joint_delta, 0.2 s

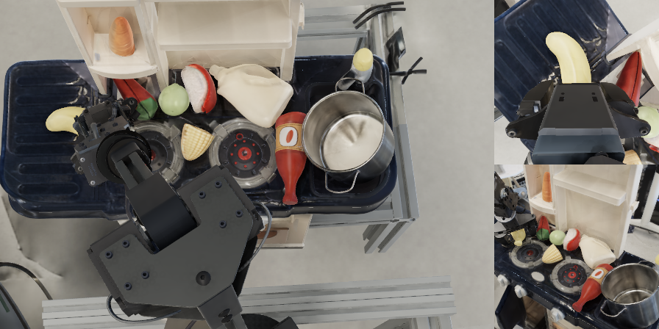R joints 29 10 43 9 11 -29, 272 141 20, 36 19 -91, 72 -68 15, 52. Camera -32 7 842, 30 -3 -95, -9 -100 0

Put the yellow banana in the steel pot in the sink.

R499505500519494474500
